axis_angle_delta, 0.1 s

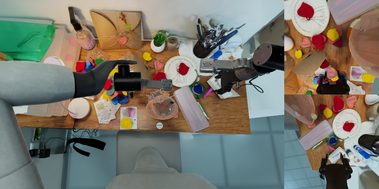R 371 -283 114, 2 14 -99, 98 -19 0, 54. L 385 79 34, 17 2 -99, -99 2 -17, 46. Camera 193 29 756, 22 0 -98, -4 -100 -1

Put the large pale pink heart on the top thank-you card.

right position: 0.0 0.0 0.0; rotation: -0.93 0.13 -0.33 0.1; gripper: 5.3
left position: -0.1 0.1 1.3; gripper: 3.8
